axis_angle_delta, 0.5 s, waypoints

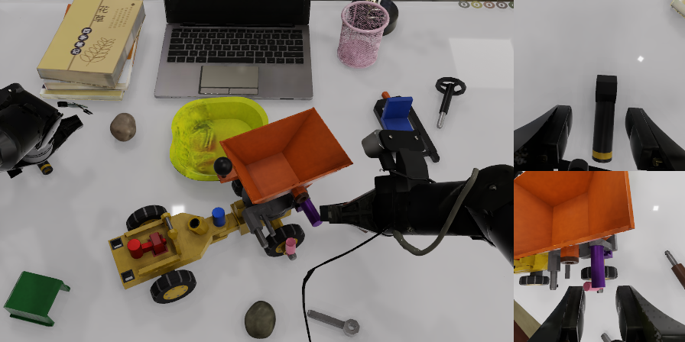R 340 -151 138, 38 59 -71, 33 -81 -49, 25. L 519 326 25, 37 36 -86, 64 -77 -4, 44. Camera 6 -37 726, 56 -1 -83, -1 -100 0

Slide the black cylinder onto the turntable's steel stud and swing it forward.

right position: 0.0 0.0 0.0; gripper: 2.4
left position: 1.2 0.2 1.9; rotation: -0.03 -0.96 -0.28 4.1; gripper: 4.3
